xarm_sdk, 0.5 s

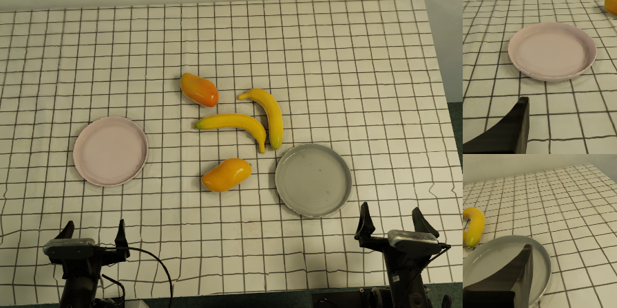R 179 -307 151, 95 -7 -30, -11 -99 -12, 100. L 175 298 117, 89 1 -46, -1 -100 -3, 99. Camera 23 19 972, 33 -1 -94, -3 -100 0
right.set_servo_cartesian([178.6, -307.0, 151.0, -159.2, -71.0, -26.4])
right.set_gripper_position(850)
left.set_servo_cartesian([174.8, 298.2, 116.7, -175.9, -62.4, -4.1])
left.set_gripper_position(834)

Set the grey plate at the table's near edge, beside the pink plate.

left.set_servo_cartesian([216.4, 197.9, 134.2, -198.9, -30.2, 11.5])
left.set_gripper_position(600)
